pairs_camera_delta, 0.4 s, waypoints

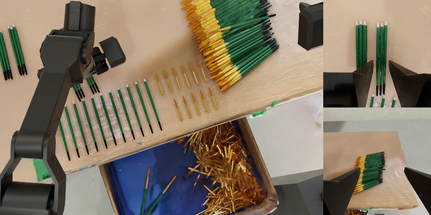R 279 -179 587, -25 -55 80, 95 -30 9, 86. L -180 -88 838, -12 2 99, 89 -44 11, 28. Camera 805, 0 -25 -97

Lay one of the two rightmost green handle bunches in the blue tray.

R: position x=+0 y=+0 z=+0 grip=+1 | L: position x=+0 y=+0 z=+1 grip=-16
